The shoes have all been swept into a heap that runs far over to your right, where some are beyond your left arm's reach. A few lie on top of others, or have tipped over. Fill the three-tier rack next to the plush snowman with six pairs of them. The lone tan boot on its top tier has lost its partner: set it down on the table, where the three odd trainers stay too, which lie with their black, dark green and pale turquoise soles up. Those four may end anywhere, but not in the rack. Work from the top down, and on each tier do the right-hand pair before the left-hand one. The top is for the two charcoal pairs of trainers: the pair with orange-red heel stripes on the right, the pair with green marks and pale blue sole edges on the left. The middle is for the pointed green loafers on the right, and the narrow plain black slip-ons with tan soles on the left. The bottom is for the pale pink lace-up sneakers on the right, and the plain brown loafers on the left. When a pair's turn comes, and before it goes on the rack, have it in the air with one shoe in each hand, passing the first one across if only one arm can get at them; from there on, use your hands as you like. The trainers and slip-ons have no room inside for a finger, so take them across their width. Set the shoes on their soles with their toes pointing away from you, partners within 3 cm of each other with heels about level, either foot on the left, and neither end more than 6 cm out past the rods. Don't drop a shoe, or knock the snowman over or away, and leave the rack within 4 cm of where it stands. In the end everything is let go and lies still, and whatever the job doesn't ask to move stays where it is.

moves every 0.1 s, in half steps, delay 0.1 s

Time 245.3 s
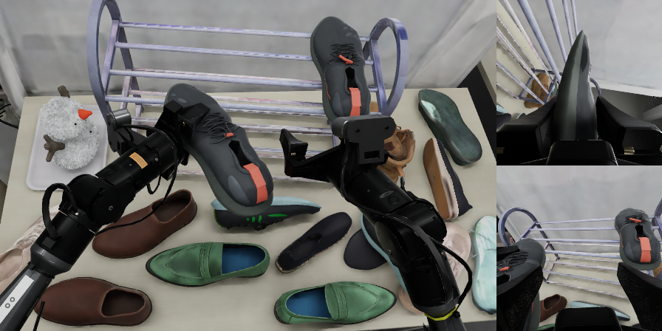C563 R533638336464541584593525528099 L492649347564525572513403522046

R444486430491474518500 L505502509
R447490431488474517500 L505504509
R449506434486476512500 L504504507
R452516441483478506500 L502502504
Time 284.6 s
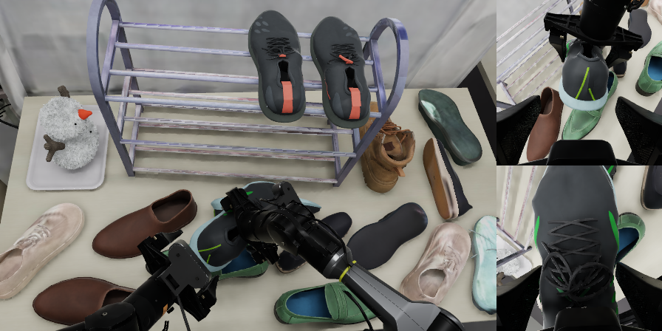C563 R510710321472592528553539424095 L491690299538569561565528429099

R479496508508498503490 L503512501505504509500
R484498508507498501490 L504514503513508516500
R489498510507498501490 L504516503519512524500
R490498512507496501490 L504512503516510519500
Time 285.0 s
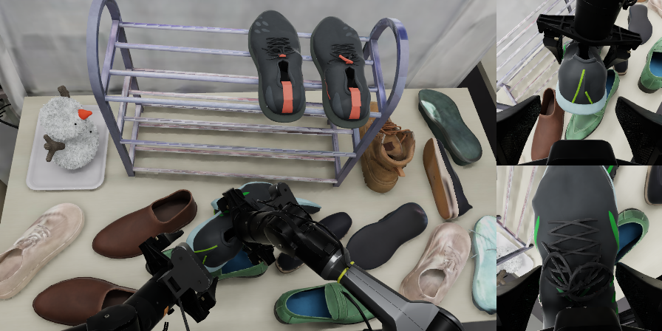C563 R509710320471592528552540424095 L492691299536568563560535428099

R492498511507496501490 L502510504509504513500
R492498511507496501490 L503508501504500507500
R494500510504496500490 L503508501
R495500507 L503506501
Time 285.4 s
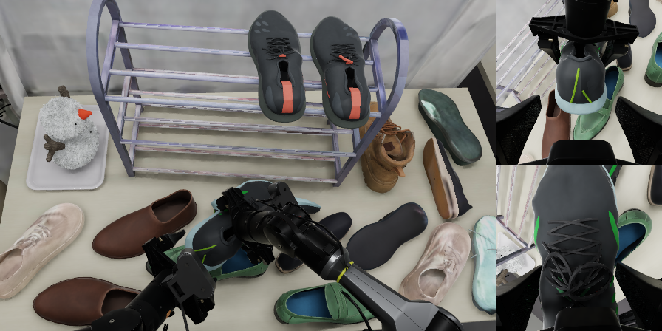C563 R508709321470591529552541425095 L492691299535568565557540428099

R497500504 L504506503
L504504503
hold
hold
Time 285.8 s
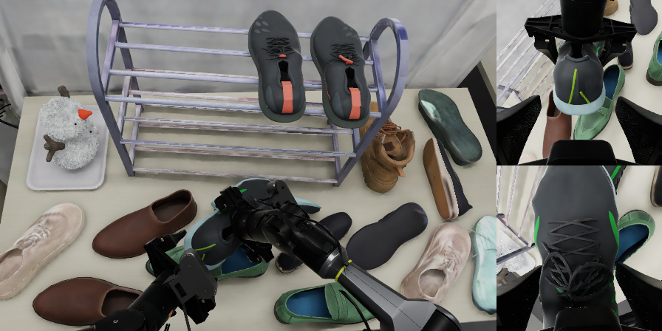C563 R508709322470591530553542426095 L492692299533568565556541428099

hold
hold
L508508512499500498500
L514520524496498497500
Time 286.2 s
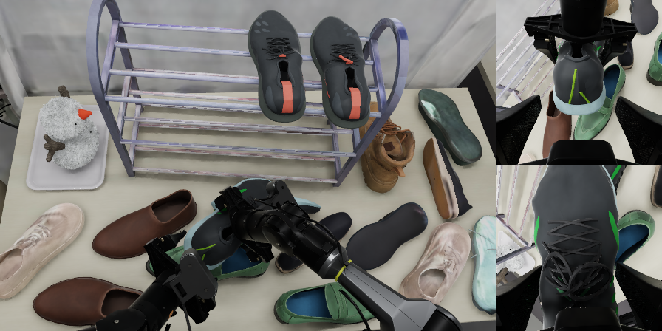C563 R508709322470591530553542426095 L492693299533568565556542428099

L523528533497498495500
L525530537497498495500
L520522526
L516522523
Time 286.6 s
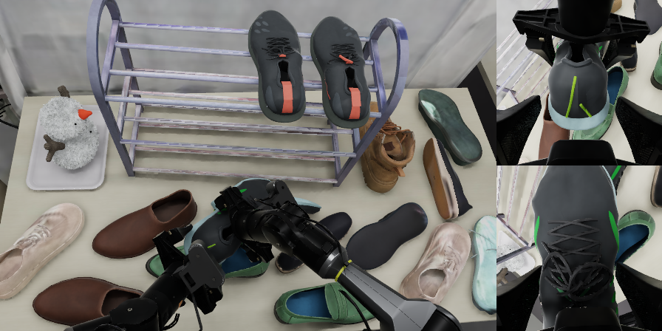C563 R508709322470591530553542426095 L495697304532569565558540429099

L514520522
L513520521
L511518517
L507516514
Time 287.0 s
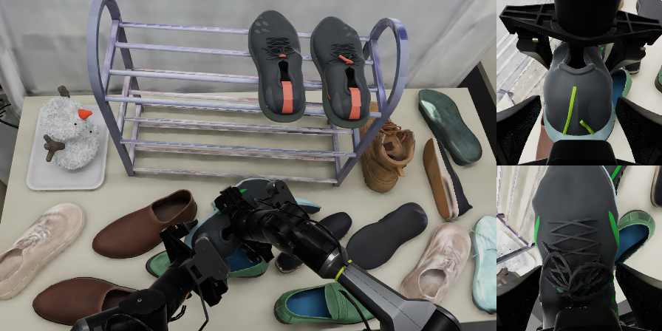C563 R508709322470591530553542426095 L498700307533569565558540429099

L506516512
L506516512
L506516512
L506514512
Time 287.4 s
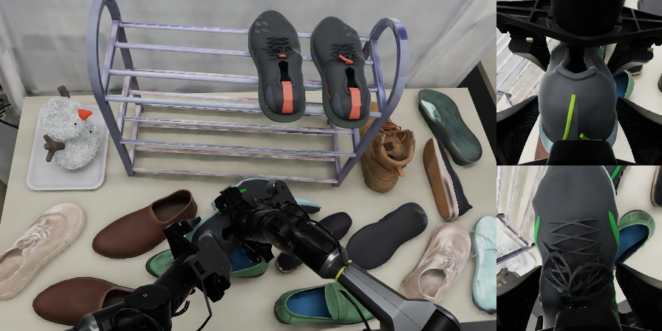C563 R508709322470591530553542426095 L499702309533569565558540429099

L504510507
L502506504
L501504502
hold
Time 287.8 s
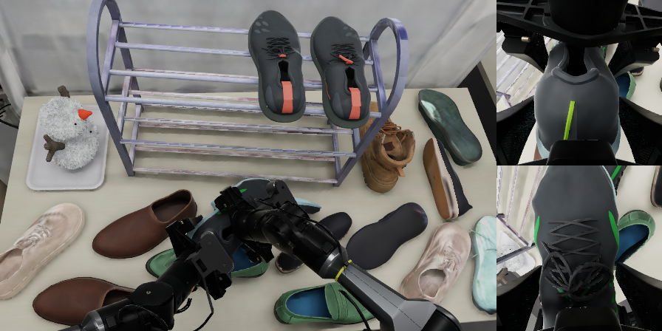C563 R508709322470591530553542426095 L499703310533569565558540429099

L501504502499500498460
L500504500499500498460
L500502500499500498460
L500502500499500498460
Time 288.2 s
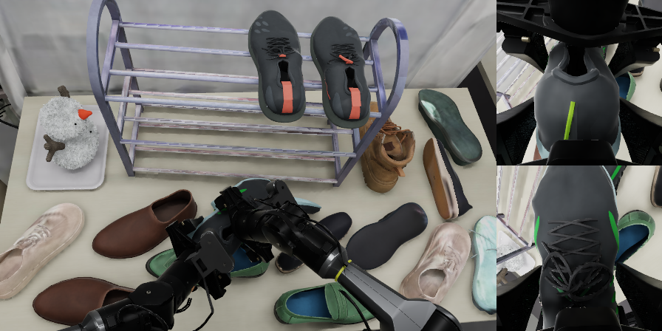C563 R508710322470591529553541426095 L499703310533569565558539429094

L500502500500500500460
hold
hold
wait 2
R499498498501500502514
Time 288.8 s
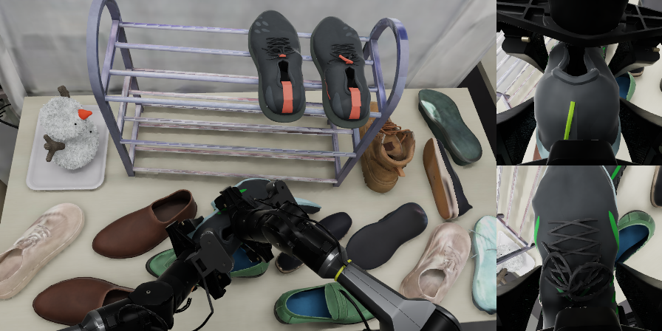C563 R508710322470591529553541426095 L499703310533568565558539429094

R500498500501500502506
R500500500500500500505
R501506497 L503490501
R504512496 L505482502
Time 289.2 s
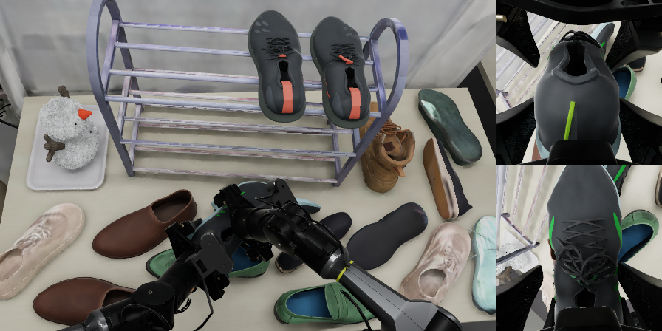C563 R507708322469590531553544427099 L498706310531570564557540428094

R504512496 L504482503
R511496490 L504482503
R514478484 L504484503
R522456478 L503486501
R526438476 L500490500
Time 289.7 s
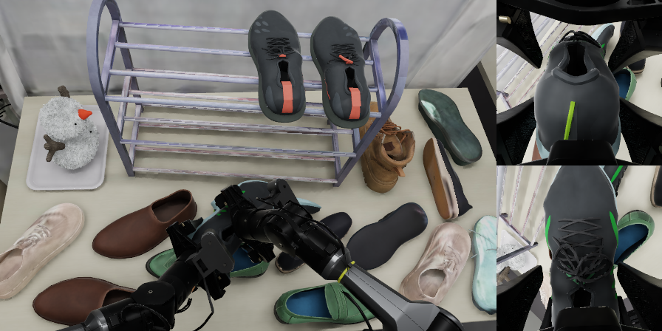C563 R509705321470590530553542427099 L499705310532569564558539429094

R531438477499502498500 L500494500
R536444482498504496500
R553472502496514493500
R568498524496522488500
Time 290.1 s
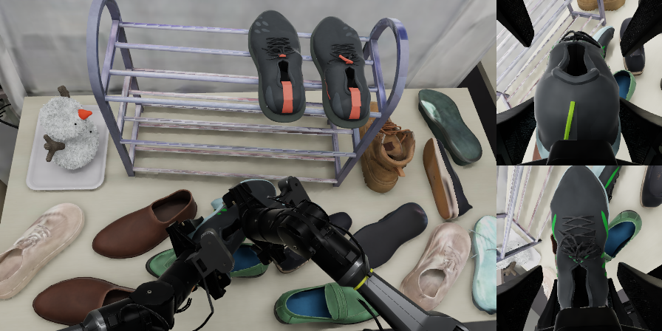C563 R513695318470590530553542426099 L499704310533569565558539429094

R557508525497520490500
R562516529497522490500
R570524532496524488500
R578532534494528488500
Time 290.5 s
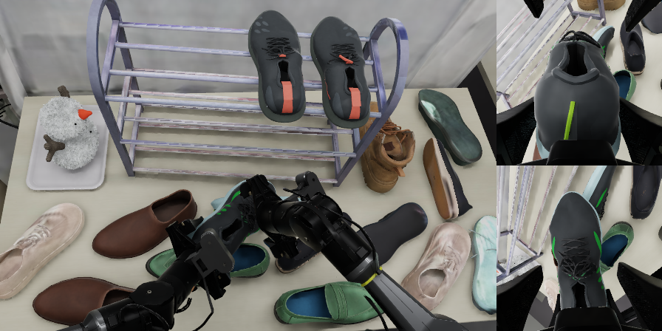C563 R522697324477592533545540420099 L499704310532569565558540429094

R581538535495528489500
R582542537494528492500
R577542537495526494500
R564550542493522499500 L493488499501500497490
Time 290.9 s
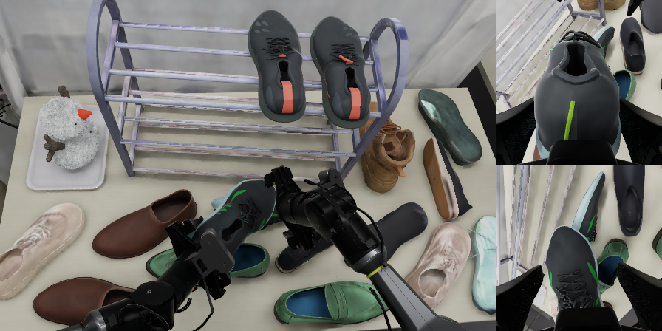C563 R535702330486593533533536413099 L499704310532569565558540429094

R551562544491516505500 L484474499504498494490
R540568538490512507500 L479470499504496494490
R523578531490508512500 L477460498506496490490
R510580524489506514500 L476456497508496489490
